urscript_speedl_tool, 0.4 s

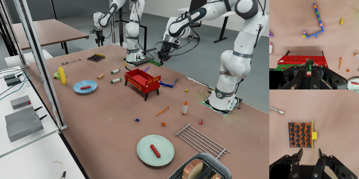R -393 656 1942, 0 100 0, 49 0 87, 51. L 216 577 1266, -23 96 -16, 61 2 -79, 7. Camera 806, 0 55 84, 100 0 0

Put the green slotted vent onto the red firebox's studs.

speedl(in_tool([0.000, 0.000, 0.000, 0.00, 0.00, 0.00]), a=5) # right
rq_move(104) # right
speedl(in_tool([0.031, -0.001, 0.110, 0.01, 0.01, 0.00]), a=5) # left
rq_move(255) # left
